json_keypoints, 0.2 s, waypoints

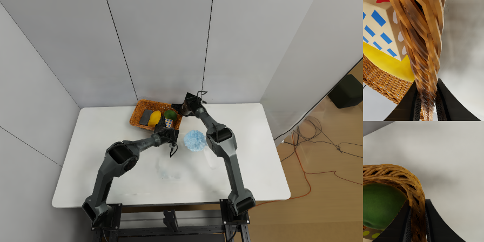R 525 -76 87, 38 21 -90, -25 -92 -31, 11. L 420 70 86, 59 34 -73, -81 24 -53, 14. Camera -132 -49 1020, 54 -2 -84, -4 -100 -1
{"right": {"points": [479.3, -100.3, 195.5, 528.9, -61.3, 92.2, 521.2, -89.7, 82.5]}, "left": {"points": [349.3, 29.0, 174.0, 406.0, 74.2, 76.9, 433.3, 66.0, 94.9]}}

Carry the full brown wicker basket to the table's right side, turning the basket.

{"right": {"points": [479.3, -99.9, 195.7, 527.6, -66.0, 90.8, 522.6, -84.3, 84.5]}, "left": {"points": [348.8, 29.2, 177.0, 411.5, 72.4, 83.8, 427.6, 67.8, 94.6]}}
